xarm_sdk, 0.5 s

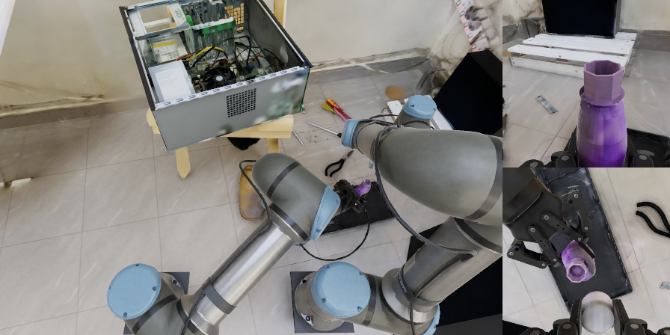R 419 -481 279, 0 0 -100, 99 -14 0, 30. L 398 -458 139, 48 -79 -37, -85 -52 0, 37. Camera -113 -17 1182, 51 -2 -86, -1 -100 2
right.set_servo_cartesian([419.4, -480.8, 279.0, -179.7, 0.2, 82.0])
right.set_gripper_position(291)
left.set_servo_cartesian([398.3, -458.5, 139.1, 179.9, -68.2, -58.6])
left.set_gripper_position(359)

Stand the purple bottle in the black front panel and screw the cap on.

right.set_servo_cartesian([400.6, -464.7, 210.4, -179.8, 0.2, 86.0])
right.set_gripper_position(5)
left.set_servo_cartesian([399.2, -462.4, 97.0, 179.7, -68.0, -58.3])
left.set_gripper_position(0)
